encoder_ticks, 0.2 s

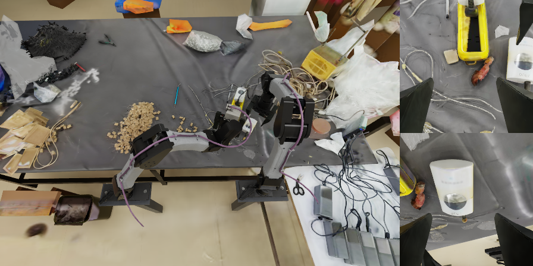R joints -5 113 86 -64 -1 30, 334 -317 76, -1 2 -100, -58 -82 -1, 78. L joints -68 127 86 12 -44 -19, 311 -175 100, 88 -33 -35, -36 -93 -3, 80. Camera -157 -26 897, 46 -1 -89, -3 -100 -1
1994,3329,3024,1322,2038,2393,78,1269,3494,3030,2179,1549,1833,80

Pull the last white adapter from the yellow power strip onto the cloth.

1992,3327,3022,1324,2043,2393,78,1269,3489,3028,2181,1547,1831,80
